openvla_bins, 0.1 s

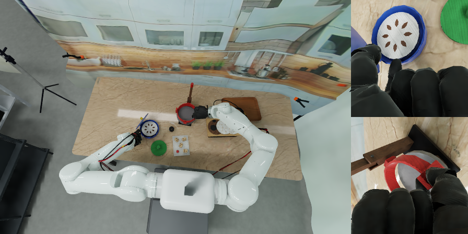R 158 -19 1317, 0 16 99, 96 26 -4, 5, tips -19 -123 184, -5 -142 191, -24 -119 108, -11 -113 98, 0 -120 88. L -251 107 1292, 54 -56 63, -24 62 75, 21, tips -39 137 199, -31 159 193, -32 128 106, -16 126 95, -5 130 83. Camera 1332, 1 -40 -92

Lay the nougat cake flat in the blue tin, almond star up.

127 129 130 127 126 127 0 128 128 128 128 128 128 128 128 128 128 128 128 128 128 128 128 128 128 128 128 128 68 128 128 128 128 128 128 128 128 128 128 128 128 128 128 128
